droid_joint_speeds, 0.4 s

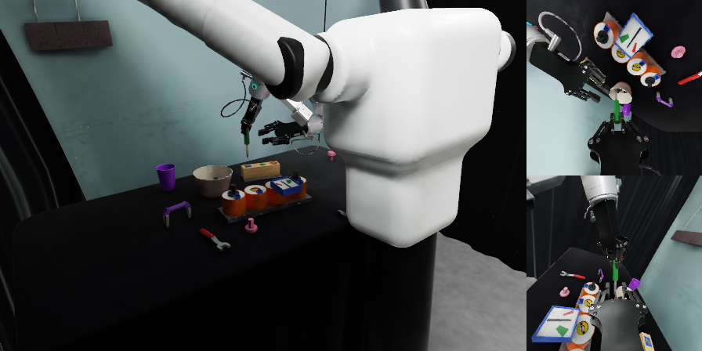R joints 64 44 -90 -76 50 -38 34, 467 10 217, 13 99 -10, 90 -8 42, 30. L joints -125 24 122 -116 -6 38 -51, 460 73 250, 57 0 -82, -53 77 -36, 15. Camera -438 532 525, 80 -46 -39, -50 -87 -1

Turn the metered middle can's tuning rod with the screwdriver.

[0.00, -0.07, 0.00, 0.02, -0.03, 0.04, -0.05, 0.57, 0.00, -0.01, 0.00, 0.01, 0.00, 0.00, 0.00, 1.00]
